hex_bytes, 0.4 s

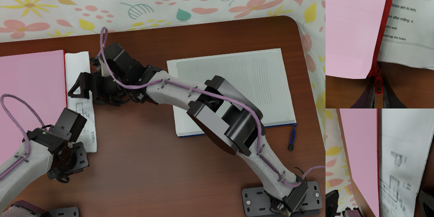R -212 972 290, -83 54 -12, 54 84 7, 87. L -237 1004 104, 2 100 -7, 94 0 33, 8. Camera 1018, 0 97 25, 100 0 0

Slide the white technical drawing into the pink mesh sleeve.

83675B8F58599099490507FC802800800800800FFF
